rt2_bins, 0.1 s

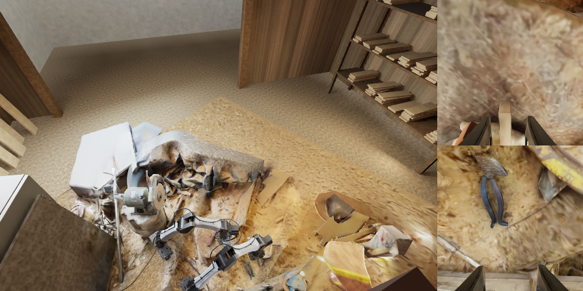R 445 -305 36, -5 -8 -100, 90 -44 -1, 36. L 359 -79 31, 2 -1 -100, -98 20 -2, 26. Camera -72 -522 1662, 45 53 -72, 76 -65 0

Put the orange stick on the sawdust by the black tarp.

0 128 128 128 128 128 128 162 128 128 128 127 129 128 200
